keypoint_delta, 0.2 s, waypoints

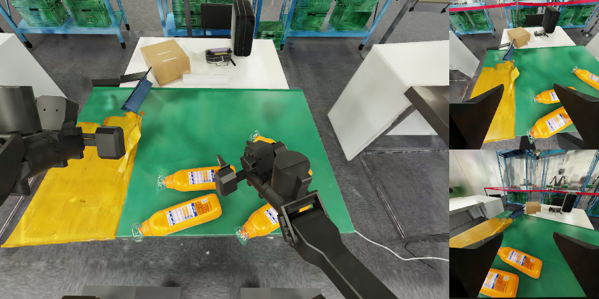R 41 423 286, -51 26 82, 85 4 52, 86. L -279 364 288, 1 62 79, 100 1 -3, 86. Camera 762, 3 82 57, 100 -3 0

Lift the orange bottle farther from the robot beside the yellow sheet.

R479517479482477476465475499 L500500500504500500495500500
